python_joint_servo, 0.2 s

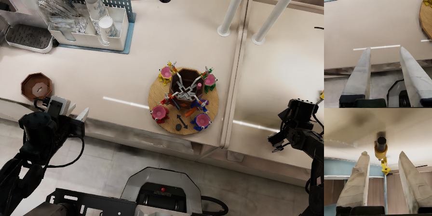R joints -3 126 -67 -2 -25 -147, 456 -426 45, 45 -45 -77, 70 71 0, 35. L joints -2 77 -37 -7 -5 3, 322 302 220, 78 -11 -61, -14 -99 0, 39. Camera 164 24 935, 27 5 -96, 17 -99 0
right.servo_j([-0.047, 2.203, -1.162, -0.028, -0.436, -2.567])
right.gripper.move(0.035)
left.servo_j([-0.042, 1.341, -0.637, -0.118, -0.088, 0.048])
left.gripper.move(0.039)

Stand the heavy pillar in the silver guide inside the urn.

right.servo_j([-0.059, 2.228, -1.166, -0.065, -0.434, -2.582])
right.gripper.move(0.036)
left.gripper.move(0.040)
